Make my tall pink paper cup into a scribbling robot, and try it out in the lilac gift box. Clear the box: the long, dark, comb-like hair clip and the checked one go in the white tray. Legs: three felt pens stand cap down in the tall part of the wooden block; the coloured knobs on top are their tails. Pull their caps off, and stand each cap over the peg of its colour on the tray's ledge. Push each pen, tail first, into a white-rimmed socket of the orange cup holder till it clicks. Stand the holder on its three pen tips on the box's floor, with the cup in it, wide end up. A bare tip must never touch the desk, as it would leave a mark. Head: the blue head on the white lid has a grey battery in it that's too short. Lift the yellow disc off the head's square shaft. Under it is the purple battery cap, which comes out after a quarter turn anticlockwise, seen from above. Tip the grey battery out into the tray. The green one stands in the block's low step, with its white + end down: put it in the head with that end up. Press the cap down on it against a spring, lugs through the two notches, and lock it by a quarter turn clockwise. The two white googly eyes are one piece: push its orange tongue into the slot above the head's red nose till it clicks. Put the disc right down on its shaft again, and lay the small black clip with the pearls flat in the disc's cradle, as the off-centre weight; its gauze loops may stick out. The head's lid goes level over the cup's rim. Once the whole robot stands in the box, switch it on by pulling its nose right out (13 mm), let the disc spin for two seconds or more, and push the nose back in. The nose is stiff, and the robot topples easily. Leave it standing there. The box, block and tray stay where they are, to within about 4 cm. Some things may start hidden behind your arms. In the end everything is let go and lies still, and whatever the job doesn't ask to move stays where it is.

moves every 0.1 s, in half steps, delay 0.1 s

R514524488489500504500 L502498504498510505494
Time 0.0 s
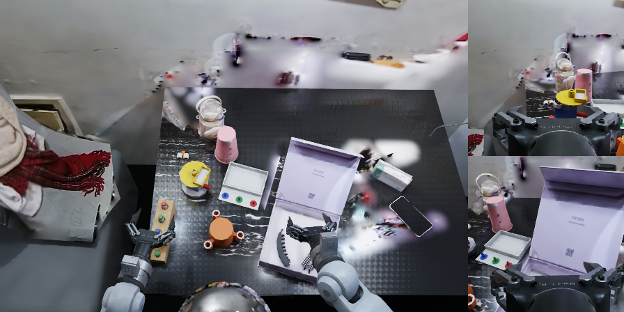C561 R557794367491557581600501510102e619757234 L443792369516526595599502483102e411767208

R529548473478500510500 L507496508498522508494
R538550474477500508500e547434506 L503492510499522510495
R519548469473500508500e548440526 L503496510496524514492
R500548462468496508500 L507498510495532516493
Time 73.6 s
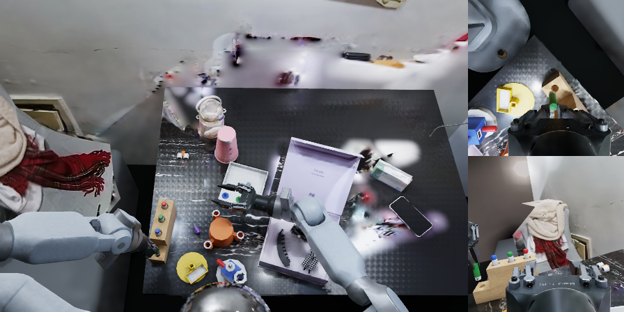C561 R487799386404510527528514595053e597775285 L443810343520597515426505567014e373669300

R556424469496490530489 L540404524489484472490
R556424469497490529488 L539410529488482470490e501466461
R554422470498490530492 L540414531488484470490e512460475
R554424470497490531495 L533422532487484473490
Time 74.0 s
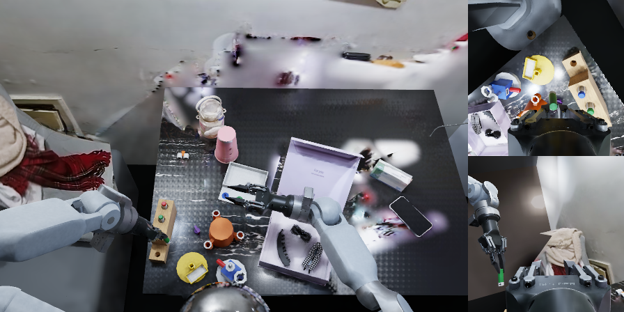C561 R498779377403484517514521597035e600775281 L454788348541591509423530556014e371663289

R554424470497490531500 L535426531486484471490
R554424470498490530500 L538428532488484470490e511480494
R552424470498488530500 L538434532486482471490e519472501
R532458483498494517500e515490499 L534442529487482473490
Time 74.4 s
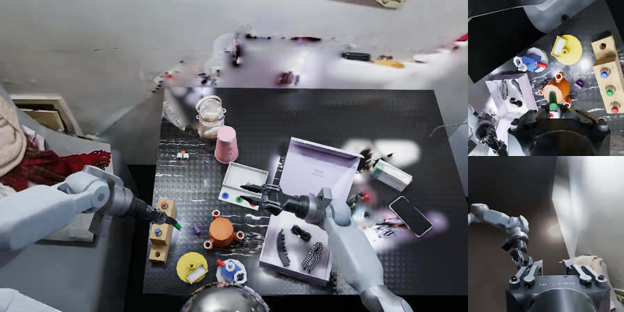C561 R509762370408462509499524597034e602774279 L463773353559580505426552542014e373660288

R512492498e517488502 L536446528487484473490
R502506499 L541452525486484471490e510494515
L539456526485484469490e514492522
L536466524485484472490
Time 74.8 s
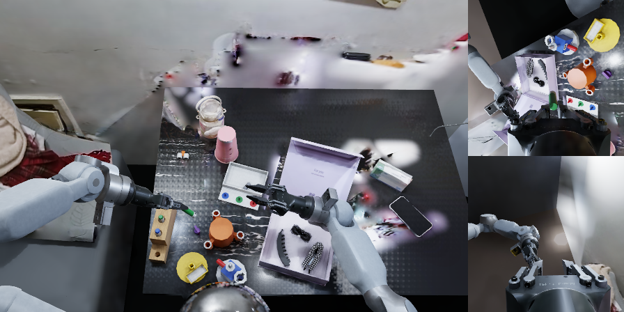C561 R510761370409460509499525597034e603773279 L470763358573568506434569529014e374659289

L537470526485482472490
Re513488507 L541472525486484471490
Re515486508 L540476524485484469490e506514531
L540482524485484469490e507516535
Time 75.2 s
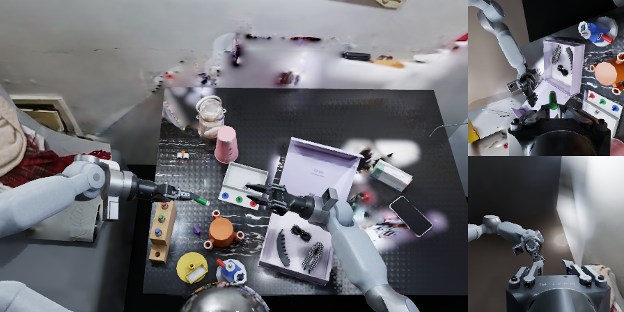C561 R510760370409460509499525597034e604772280 L480756364587549510450586511014e375662295

L537490523486484471490
L523496513491492484490
L519500510492492486490
L525496516492490481490
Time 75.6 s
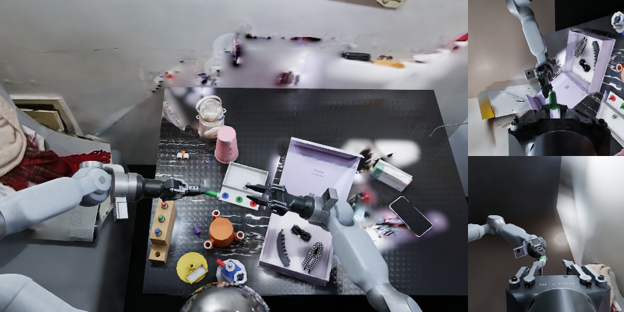C561 R510761370409460509499525597034e605771280 L485754367592537513462592502014e375665300

Re510490506 L525502512489490481490
Re511488508 L514498508494494489490
L510500506495496491490
L513500507497496490490e508506519
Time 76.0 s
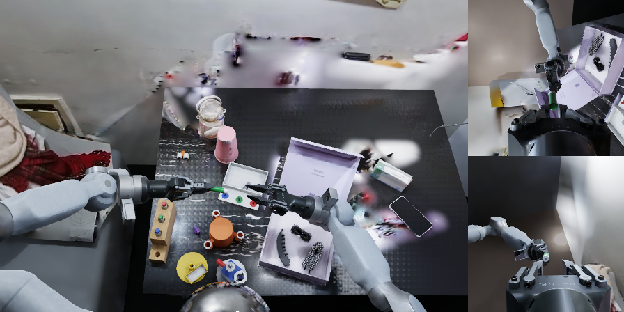C561 R510761370409460509499525597034e606770281 L489753370595528517473596495014e376669304

L513504507495494491490e509508520
L513504507495494491490
L514502504495496491490
L514502504495496491490
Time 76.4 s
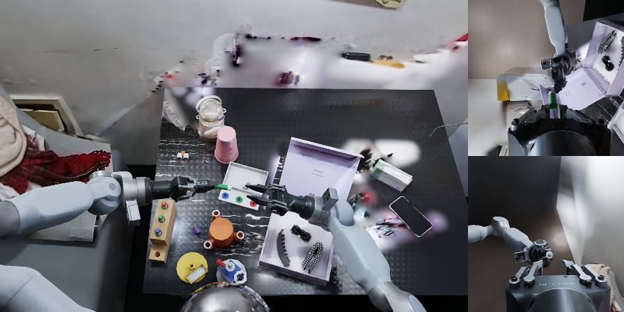C561 R510761370409461509499525597034e607770281 L492754371595523520479597491014e377671307

Re510488506 L510500506498496492490
Re510488506 L503502501
hold
hold
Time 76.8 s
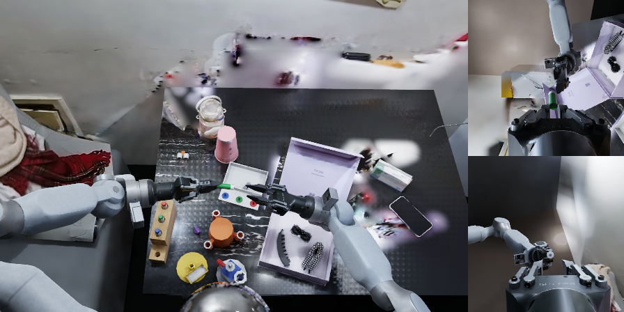C561 R510761370409461509499525597034e608769282 L493754372596519521483598489014e377673309

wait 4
R483490498501498497500
R470482498501496497500
R475482496
R476488497
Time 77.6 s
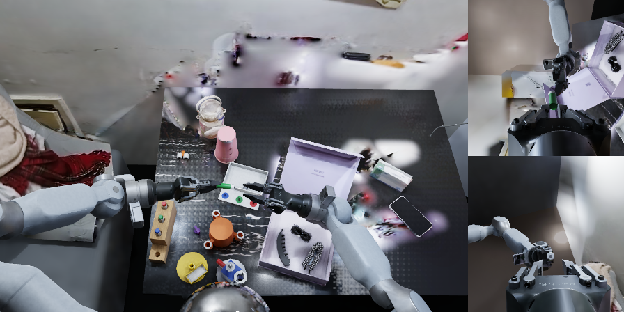C561 R507759371408462508498525597034e608768283 L493754372596519521483598489014e377673309

R474492498
R473488496
R477490496
R480490497
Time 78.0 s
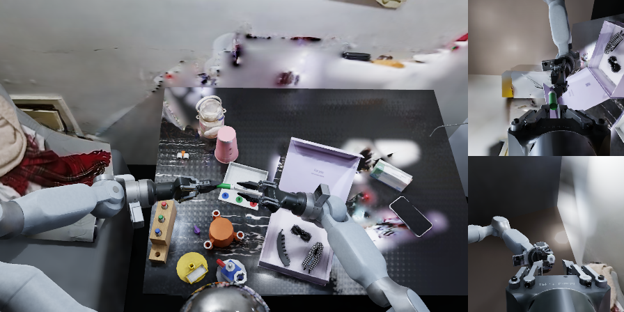C561 R503757371408462508498525597034e606769284 L493754372596519522483598489014e377673309

R482492496
R482492496e502494508
R482492496e502494508
R486494496
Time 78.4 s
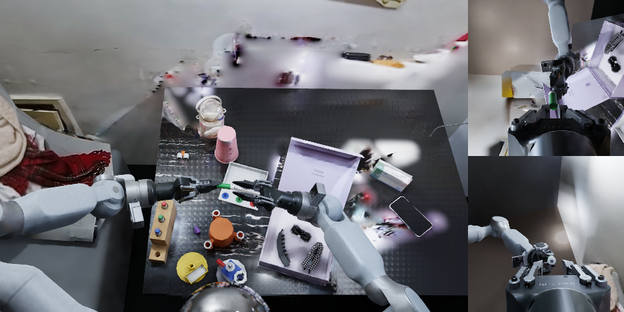C561 R500756371408462508498525597034e606769285 L493754372596519522483598489014e377673309

R495496498500498500466
R496498497500498500466
R496498497500500500477
R496500497500500500486
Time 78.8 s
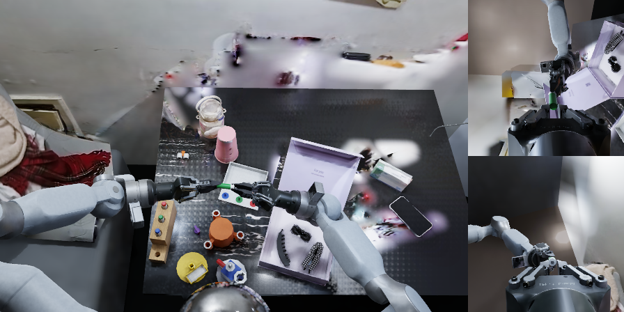C561 R499756371408462508498525597014e606768286 L493754372596519522483598489014e377673309

R498500496500500500486
R498498496500500500486
R498498496
R498498496
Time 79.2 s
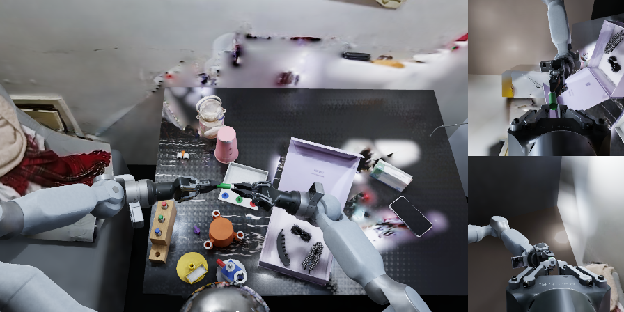C561 R499756371408462508498525597014e606768285 L493754372596519522483598489014e377673309

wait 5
L500500500500500500520
L500500500500500500520
L500500500500500500517
R501504502 L500500500500500500506
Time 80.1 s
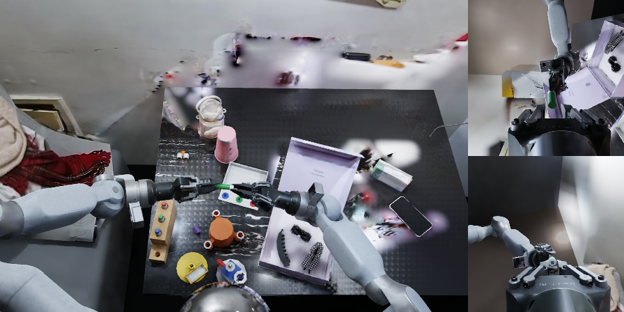C561 R499755370408462508498525597014e606768285 L493754372596519522483598489030e377673309

R501504502
R501504502
R501502502
R501502502
R501502497503496485490 L477496495
R499504494505494468490 L453490489
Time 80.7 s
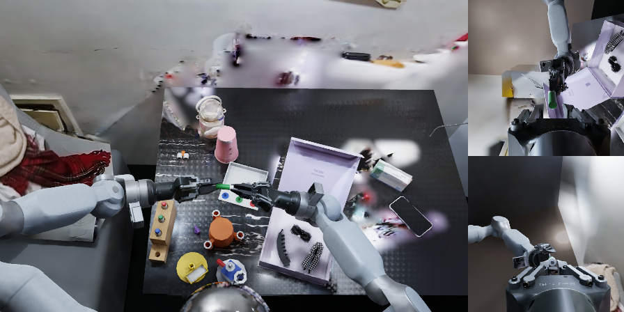C561 R498757369406466506497525597014e608766286 L492754371596519521483598490033e376673307

R495494487509494463490 L440490490
R486492474512492464490 L441488489
R475496459512490464490 L463492495
R471496454512490464490 L486498503
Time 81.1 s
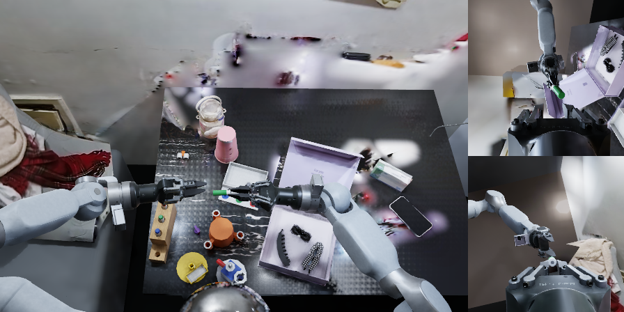C561 R496757365400492500498519598014e615758288 L481752369596519522483598489033e371673299

R464500447512490464490
R462500443515488465490
R461504437515488465490
R461506437515488465490 Le509488509
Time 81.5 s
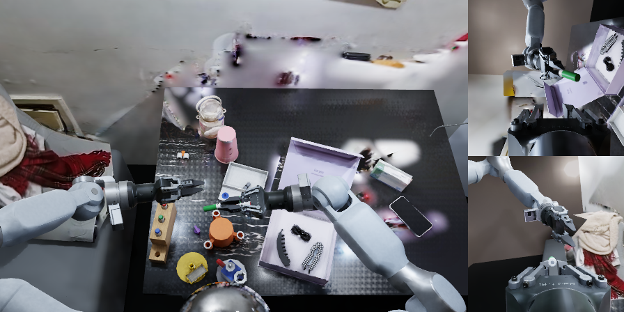C561 R488759355402519493496512599014e619752291 L481752369596519522483598489033e371673299

R477502458510492481490 Le512484509
R478504460510492481490
R475522450511492469490
R479504461510492481490
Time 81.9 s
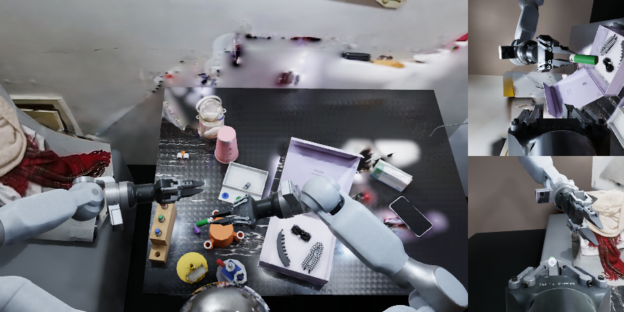C561 R484762347407536490492507599014e619748294 L481752369596519521483598489033e372672300

R480508459510490481490
R480526451512490471490
R478526439514486467490e495452553 Le508488507
R486534441516486466490e493440558 Le511488508
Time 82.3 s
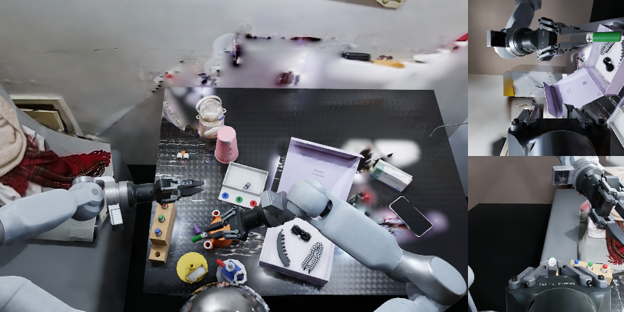C561 R480766338416553488486502599014e618743301 L481752369596519522483598489033e372671300

R498542446515486465490
R504548450513486466490
R522556461514486463490
R532562467514486463490e471342564
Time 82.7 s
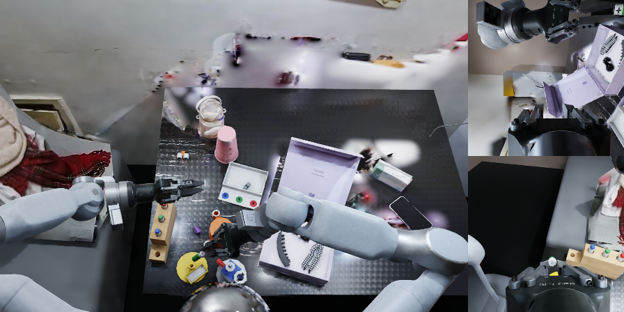C561 R480776326435575487476497597014e616722315 L481752369596519521483598489033e373670301

R524540482509492475490
R533540489506494478490
R540550490507494476490
R539550488507492476490e464422526
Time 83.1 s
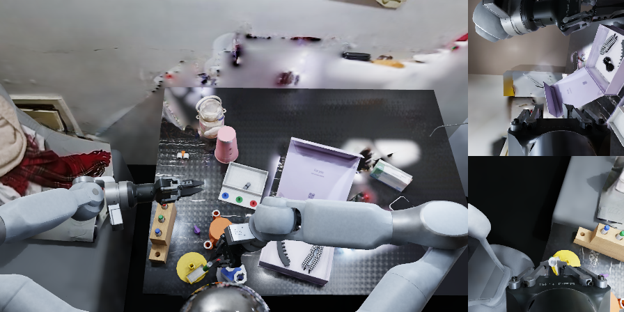C561 R486786323451586488470496595014e611703322 L481752369596519522483598489033e373670301

R543548495506492478490
R550552500506494478490
R550552500505494479490e469452515
R535534501503496485490e471452514 Le507492505
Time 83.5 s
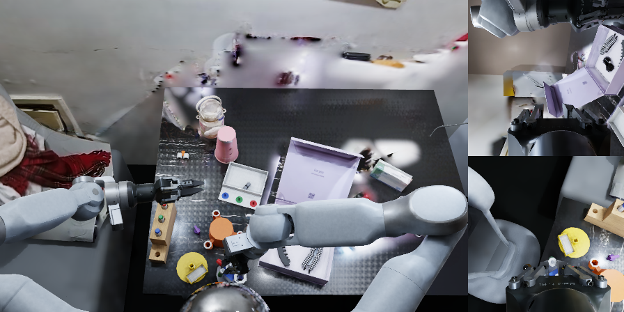C561 R494795322463592489465497594014e606694326 L481752369596519522483598489033e373670301

R531526506502498487490 Le507492505
R530526509503498489490
R528524510502498492490e478464505
R523520508502500492490e472454506
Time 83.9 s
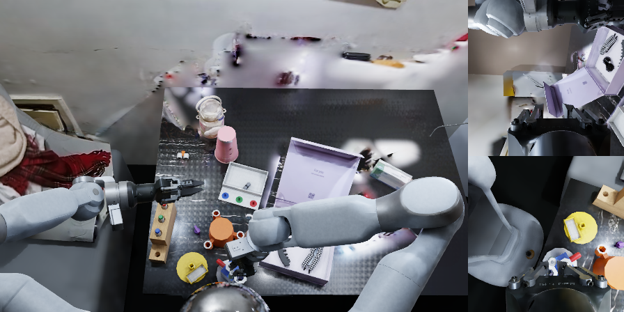C561 R500801322471595490463499593014e602688328 L481752369596519522483598489033e374669301

R522516511503500494490
R516512505502500495490
R513510507e472462504
R511510508503500496490e464452506
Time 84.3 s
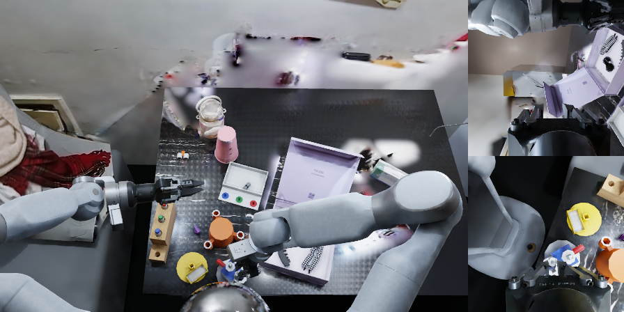C561 R504804322475596490462500593014e597682329 L481752369596519522483598489033e374669301

R517510511503498494490
R514510504
R507506505e470466503
R503502505e471466502
